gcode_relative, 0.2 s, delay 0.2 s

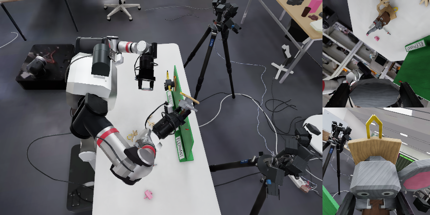R 429 -114 393, 83 54 15, 44 -78 45, 56. L 239 108 346, -14 -83 -54, 81 23 -55, 73. Camera 231 -695 1285, 7 57 -82, 99 -13 0

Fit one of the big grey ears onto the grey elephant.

T1 G91 G1 X0.0 Y0.0 Z0.0 A0.0 B0.0 C0.0 S15.1
T2 G91 G1 X0.0 Y0.3 Z-0.2 A0.0 B0.0 C0.0 S32.1
